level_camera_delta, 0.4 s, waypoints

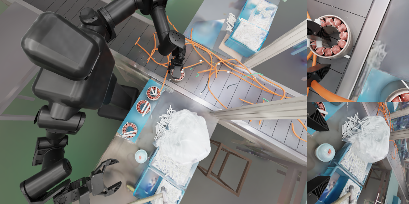R -160 594 -253, 82 56 15, 18 0 -98, 94. L 158 765 384, 1 100 0, -99 1 15, 51. Camera 825, 0 98 18, 100 0 0

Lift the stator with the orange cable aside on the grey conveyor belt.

L499524499500500500499
